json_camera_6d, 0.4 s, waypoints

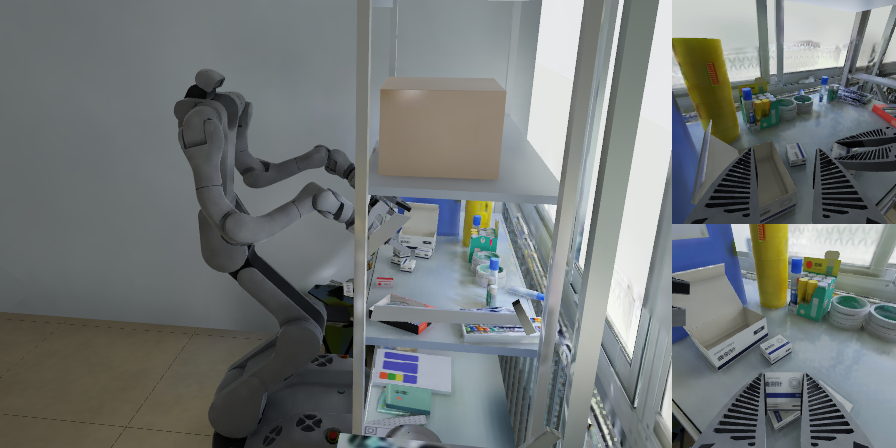R 228 83 2029, 73 45 51, 40 32 -86, 48. L 236 -46 2143, 71 58 -40, -63 27 -73, 78. Base. Camera 828, 0 -94 -34
{"right": {"position": [0.228, 0.083, 2.029], "rotation": [0.545, -0.837, -0.054, 0.404, 0.319, -0.857], "gripper": 0.048}, "left": {"position": [0.236, -0.046, 2.143], "rotation": [0.318, -0.767, -0.557, -0.631, 0.268, -0.728], "gripper": 0.078}, "base": [0.000, 0.000, 0.000]}

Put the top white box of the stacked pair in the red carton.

{"right": {"position": [0.228, 0.083, 2.029], "rotation": [0.543, -0.838, -0.053, 0.406, 0.317, -0.857], "gripper": 0.004}, "left": {"position": [0.236, -0.046, 2.143], "rotation": [0.318, -0.767, -0.558, -0.631, 0.269, -0.728], "gripper": 0.080}, "base": [0.000, 0.000, 0.000]}
